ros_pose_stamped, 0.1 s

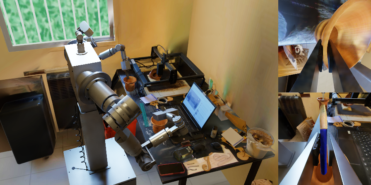R 423 -158 188, 0 90 -43, 100 0 0, 11. L 413 501 117, 0 -48 -88, 0 -88 48, 6. Camera -259 -1455 1356, 31 77 -56, 93 -37 0
right_pose: {position: {x: 0.4230, y: -0.1582, z: 0.1876}, orientation: {x: -0.598, y: -0.599, z: -0.378, w: 0.375}}
right_gripper: {position: 0.0108}
left_pose: {position: {x: 0.4133, y: 0.5009, z: 0.1165}, orientation: {x: 0.969, y: -0.002, z: -0.001, w: 0.248}}
left_gripper: {position: 0.0064}

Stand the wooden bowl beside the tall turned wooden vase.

right_pose: {position: {x: 0.4231, y: -0.1581, z: 0.1451}, orientation: {x: -0.599, y: -0.599, z: -0.376, w: 0.375}}
right_gripper: {position: 0.0000}
left_pose: {position: {x: 0.4023, y: 0.4801, z: 0.1437}, orientation: {x: 0.969, y: 0.000, z: 0.000, w: 0.248}}
left_gripper: {position: 0.0000}
